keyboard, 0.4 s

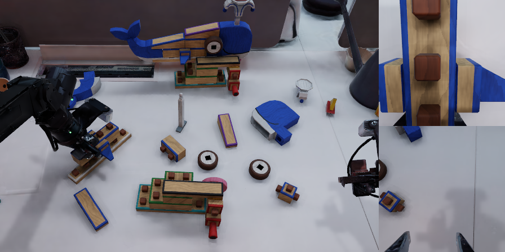R 341 540 333, -5 82 57, 100 0 9, 40. L -241 648 462, 15 97 18, 78 0 -62, 31. Camera 707, 1 77 64, 100 -1 0

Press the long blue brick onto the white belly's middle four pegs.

R> x1 L> d1 f9 s1 x13
